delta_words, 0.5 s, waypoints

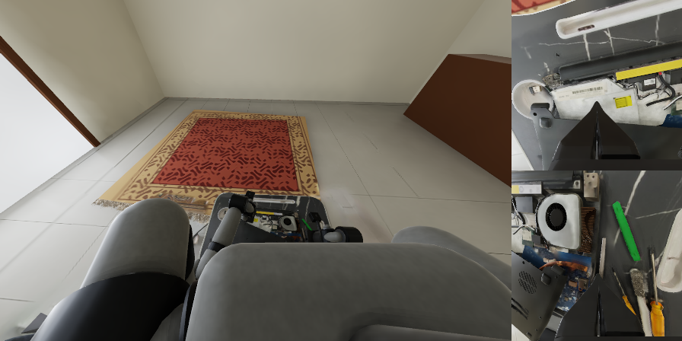R 239 710 237, -27 92 27, 96 26 7, 0. L -46 697 344, 8 96 26, 96 0 -30, 0. Base. Camera 735, 0 72 70, 100 0 0

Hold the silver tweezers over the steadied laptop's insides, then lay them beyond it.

R right 2 down 6 tipaway 0 L left 1 up 1 away 12 tipleft 1
